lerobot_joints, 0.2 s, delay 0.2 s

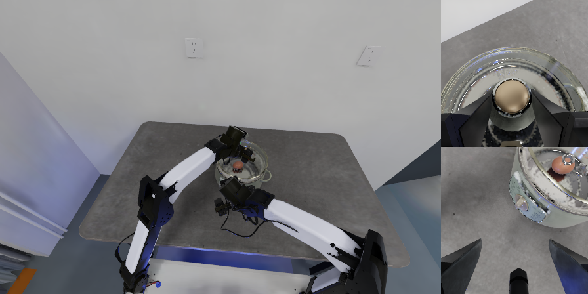R joints 56 91 75 -44 20 21, 279 -13 166, 52 18 -83, 45 -89 9, 81. L joints -37 123 119 -36 -1 1, 486 -49 219, 60 -43 -67, -58 -81 0, 45. Camera -60 17 828, 68 5 -73, 9 -100 2
{"right_j1.pos": 55.9, "right_j2.pos": 90.8, "right_j3.pos": 75.1, "right_j4.pos": -43.7, "right_j5.pos": 20.3, "right_j6.pos": 21.1, "right_grip.pos": 92, "left_j1.pos": -37.0, "left_j2.pos": 122.5, "left_j3.pos": 119.1, "left_j4.pos": -36.3, "left_j5.pos": -1.3, "left_j6.pos": 0.5, "left_grip.pos": 51}

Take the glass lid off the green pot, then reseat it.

{"right_j1.pos": 55.9, "right_j2.pos": 90.8, "right_j3.pos": 75.1, "right_j4.pos": -43.7, "right_j5.pos": 20.3, "right_j6.pos": 21.1, "right_grip.pos": 92, "left_j1.pos": -36.8, "left_j2.pos": 122.0, "left_j3.pos": 119.0, "left_j4.pos": -36.0, "left_j5.pos": -1.5, "left_j6.pos": 0.3, "left_grip.pos": 0}
